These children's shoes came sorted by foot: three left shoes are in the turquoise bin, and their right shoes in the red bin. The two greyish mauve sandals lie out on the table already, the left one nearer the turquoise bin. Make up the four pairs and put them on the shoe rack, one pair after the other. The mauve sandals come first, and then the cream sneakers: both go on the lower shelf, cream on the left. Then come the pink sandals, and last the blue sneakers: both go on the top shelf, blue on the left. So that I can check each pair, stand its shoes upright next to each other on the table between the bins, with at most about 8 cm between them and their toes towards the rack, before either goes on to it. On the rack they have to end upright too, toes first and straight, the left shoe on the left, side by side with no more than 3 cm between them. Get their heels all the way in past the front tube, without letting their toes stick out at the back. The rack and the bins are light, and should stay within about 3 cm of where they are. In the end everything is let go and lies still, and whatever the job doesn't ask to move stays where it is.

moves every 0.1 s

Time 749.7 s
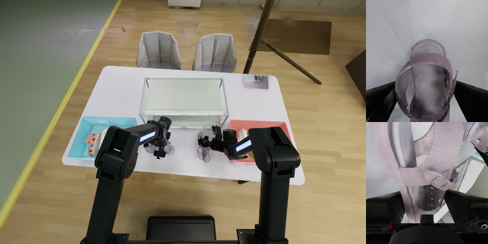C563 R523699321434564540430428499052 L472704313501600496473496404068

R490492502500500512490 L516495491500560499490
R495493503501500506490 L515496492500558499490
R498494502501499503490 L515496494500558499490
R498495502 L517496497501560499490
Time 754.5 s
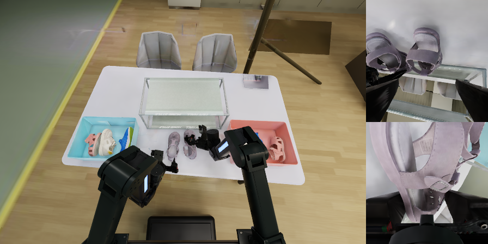C563 R504706327429555543437422496052 L476692298524561575403516518082

R504504501 L500497499
R504504500 L501497500
R504504500 L501498500
R504504500
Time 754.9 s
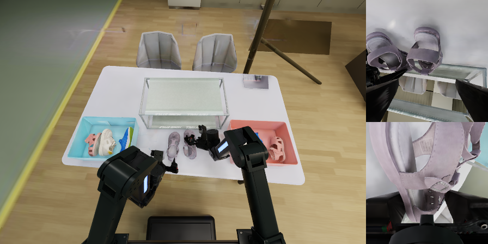C563 R504706327429556543437422496052 L477691298525561575403516518082

R504503500
R503503500
R502503499501501498533
R501501499502501498533
R500499499502500499527
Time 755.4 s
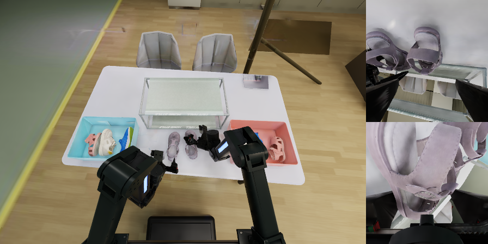C563 R505706328431556546435425493078 L477691298525561575403516518082

R497497497500500501508
R506499495
R514499494497500501500
R521499492496499502500
